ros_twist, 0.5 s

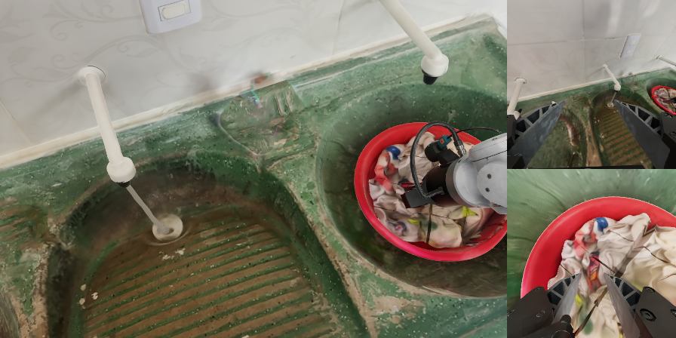R 372 -385 -38, 38 1 -92, 1 -100 0, 35. L 357 288 335, 78 -25 -58, -29 -96 2, 83. Camera 114 36 729, 47 -19 -86, -37 -93 0

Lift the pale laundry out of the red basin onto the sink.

right_twist: {linear: {x: 0.003, y: -0.001, z: -0.002}, angular: {x: 0.00, y: -0.01, z: 0.00}}
right_gripper: {position: 0.000}
left_twist: {linear: {x: 0.000, y: 0.000, z: 0.000}, angular: {x: 0.00, y: 0.00, z: 0.00}}
left_gripper: {position: 0.083}
